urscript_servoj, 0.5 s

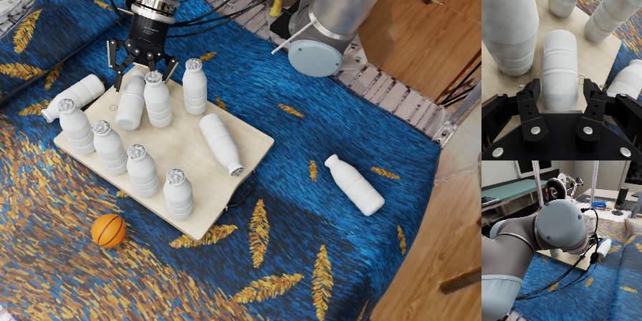R joints -65 -103 139 -137 -50 -100, 452 -188 56, 64 14 -76, 54 -79 30, 61. Camera 783 312 765, -42 -27 -87, -62 79 6
servoj([-1.1325, -1.7981, 2.4297, -2.3827, -0.8702, -1.7499])
rq_move(77)

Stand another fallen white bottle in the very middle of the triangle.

servoj([-1.1218, -1.7774, 2.4325, -2.4105, -0.8766, -1.7373])
rq_move(239)
